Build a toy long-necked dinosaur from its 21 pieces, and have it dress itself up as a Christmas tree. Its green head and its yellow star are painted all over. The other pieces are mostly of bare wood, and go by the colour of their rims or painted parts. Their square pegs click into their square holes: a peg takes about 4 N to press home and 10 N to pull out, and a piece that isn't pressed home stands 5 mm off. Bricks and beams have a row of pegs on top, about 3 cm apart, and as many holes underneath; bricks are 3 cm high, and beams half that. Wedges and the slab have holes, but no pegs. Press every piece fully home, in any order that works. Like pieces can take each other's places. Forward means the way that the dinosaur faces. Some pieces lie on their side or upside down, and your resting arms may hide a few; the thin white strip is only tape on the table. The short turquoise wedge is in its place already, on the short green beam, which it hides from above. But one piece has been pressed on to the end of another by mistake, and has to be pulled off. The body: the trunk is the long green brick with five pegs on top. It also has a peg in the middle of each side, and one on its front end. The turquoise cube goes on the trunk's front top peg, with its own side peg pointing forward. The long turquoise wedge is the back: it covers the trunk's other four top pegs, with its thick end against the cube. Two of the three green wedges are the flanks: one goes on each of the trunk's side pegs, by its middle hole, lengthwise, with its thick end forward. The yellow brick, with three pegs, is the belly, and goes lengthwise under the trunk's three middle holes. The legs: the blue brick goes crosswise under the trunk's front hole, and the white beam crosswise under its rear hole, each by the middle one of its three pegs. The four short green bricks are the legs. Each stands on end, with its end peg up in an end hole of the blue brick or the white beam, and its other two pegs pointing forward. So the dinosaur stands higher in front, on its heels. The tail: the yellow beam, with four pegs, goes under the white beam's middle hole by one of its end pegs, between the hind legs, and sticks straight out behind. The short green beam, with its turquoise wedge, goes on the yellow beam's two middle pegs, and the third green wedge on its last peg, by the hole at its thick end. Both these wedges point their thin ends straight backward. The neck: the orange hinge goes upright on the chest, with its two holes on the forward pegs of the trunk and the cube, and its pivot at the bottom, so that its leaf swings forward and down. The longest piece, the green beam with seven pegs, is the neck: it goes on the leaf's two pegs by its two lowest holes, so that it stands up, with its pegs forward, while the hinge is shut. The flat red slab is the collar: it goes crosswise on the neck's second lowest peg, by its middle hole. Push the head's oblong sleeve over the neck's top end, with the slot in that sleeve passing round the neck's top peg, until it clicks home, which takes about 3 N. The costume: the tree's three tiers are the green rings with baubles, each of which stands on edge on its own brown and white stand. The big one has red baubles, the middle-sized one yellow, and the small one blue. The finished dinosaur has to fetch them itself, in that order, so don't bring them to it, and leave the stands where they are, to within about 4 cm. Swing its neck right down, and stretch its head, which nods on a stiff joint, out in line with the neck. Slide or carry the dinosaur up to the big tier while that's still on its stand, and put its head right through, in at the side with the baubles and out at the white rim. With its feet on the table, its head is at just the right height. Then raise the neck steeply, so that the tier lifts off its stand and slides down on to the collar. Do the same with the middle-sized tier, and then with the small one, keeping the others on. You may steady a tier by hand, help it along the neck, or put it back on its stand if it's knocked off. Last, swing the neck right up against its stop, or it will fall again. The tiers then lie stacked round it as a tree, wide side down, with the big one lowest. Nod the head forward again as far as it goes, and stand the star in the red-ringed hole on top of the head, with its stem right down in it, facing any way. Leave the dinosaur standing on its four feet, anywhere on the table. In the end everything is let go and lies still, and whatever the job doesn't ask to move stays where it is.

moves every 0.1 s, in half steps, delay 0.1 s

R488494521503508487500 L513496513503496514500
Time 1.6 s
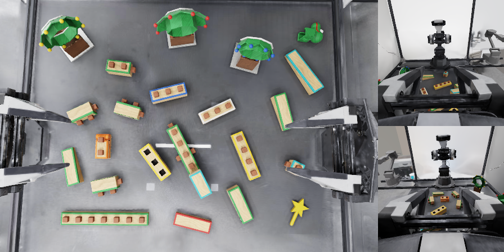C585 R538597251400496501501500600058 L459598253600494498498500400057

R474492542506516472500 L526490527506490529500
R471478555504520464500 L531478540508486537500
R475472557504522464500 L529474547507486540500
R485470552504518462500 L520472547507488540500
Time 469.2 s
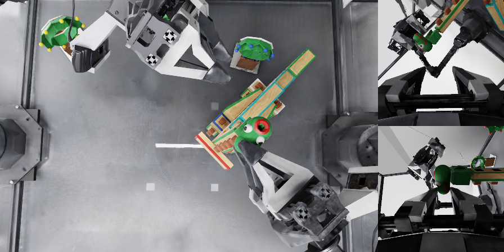C585 R519585255435506576499600491024 L516582276578535447513573567052

R495492503
R495492503
R495492503
R497492503
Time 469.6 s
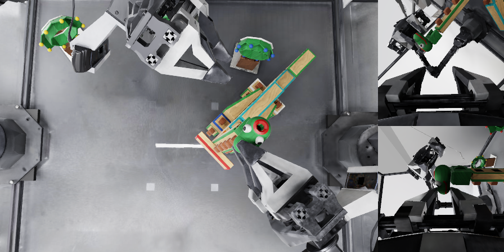C585 R519585255435505576499600493024 L516582276578535447513573567052

R498494502
R498496502
hold
hold
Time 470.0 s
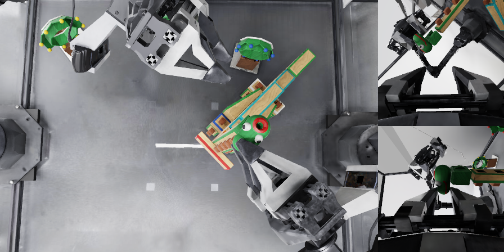C585 R519585256435504576499600494024 L516582276578535447513573567052

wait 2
R500500498499504504490
R499502496500506508490
R502502498500504508490
R500504498
R499504496
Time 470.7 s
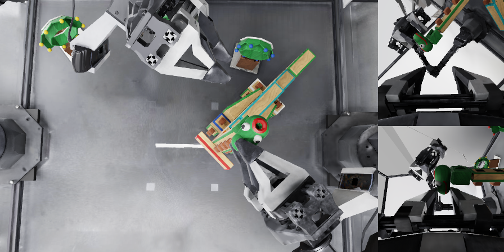C585 R518585256437502578495600494024 L516582276578535447513573567052

R502508498
R502506498
R502506498
R502504500
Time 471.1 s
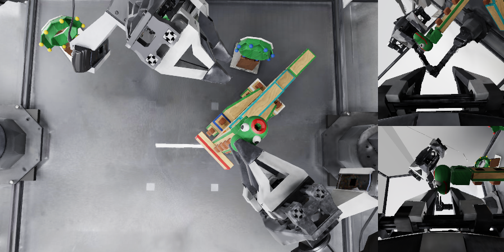C585 R518585256437502578494600493024 L516582276578535447513573567052

R502504498
R502506498
R502504498
hold
hold
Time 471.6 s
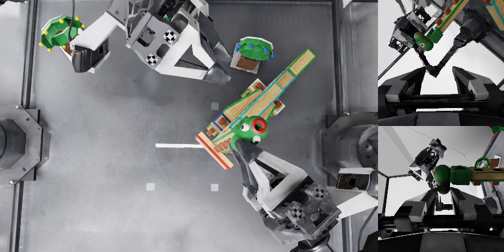C585 R518586256437502578495600494024 L516582276578535447513573567052

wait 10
R500502502
R498506502
R498508502
R498510500
R498508500
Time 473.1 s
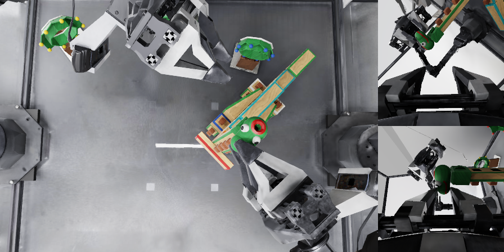C585 R518587255437501578494600494024 L515582276578535447513573567052

R498512500
R498514502
R498512502
R498510500
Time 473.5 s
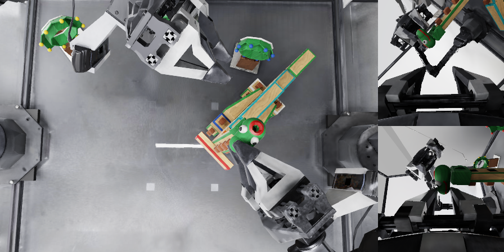C585 R518588255437501577494600494024 L515582276578535447513573567052

R498510502
R500512500
R500510502
R498514502
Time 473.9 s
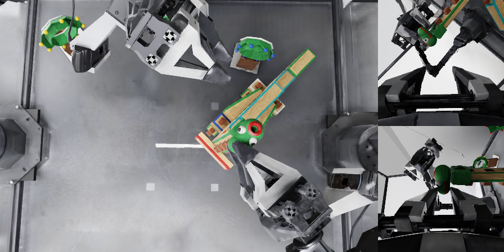C585 R518590255437501577494600494024 L515582276578535447513573567052

R498514500
R498516502
R500516500
R500518500
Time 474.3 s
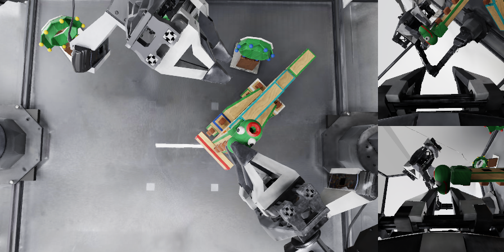C585 R518591255437501577494600494024 L515582276578535447513573567052

R500518502
R498518500
R500516502
R500510502
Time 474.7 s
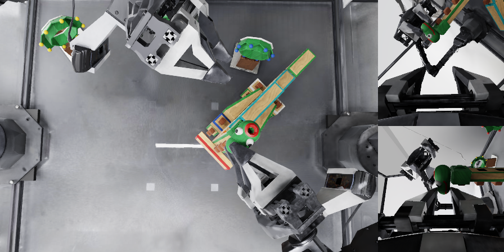C585 R518593255437501577494600494024 L515582276578535447513573567052

R500510502
R500508502
R500510502
R500508502
R500510502
R500508500
R500508500
R500508500
R500508500
R500506502
R500506502
R500508502
R478508482
R457506460500502498490
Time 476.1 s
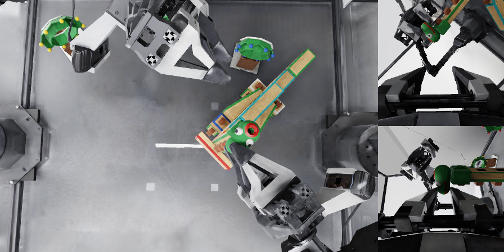C585 R517593254437500578494600495024 L515582276578535447513573567052

R454504457
R449506454
R444506451
R449506456
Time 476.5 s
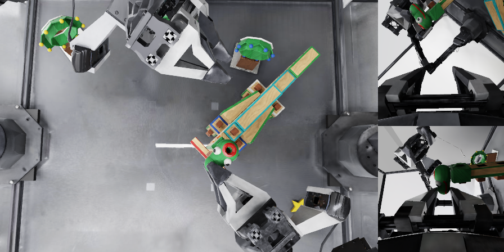C585 R508594246437500578494600495024 L515582276578535447513573567052

R450512458
R445518455
R453520463
R453524465
